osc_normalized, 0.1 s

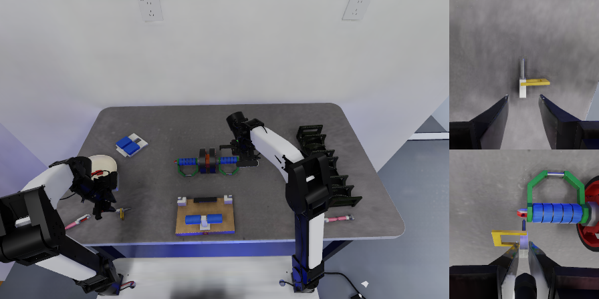R 445 -126 128, 43 1 -90, -2 100 0, 9. L 244 352 62, 3 -21 -98, -96 -27 2, 33. Camera -126 -53 815, 64 -1 -76, -1 -100 0

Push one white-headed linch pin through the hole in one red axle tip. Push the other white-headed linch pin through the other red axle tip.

[0.000, 0.000, 0.000, 0.000, 0.000, 0.000, 1.00, -0.007, 0.025, -0.009, -0.110, -0.029, 0.000, 0.21]
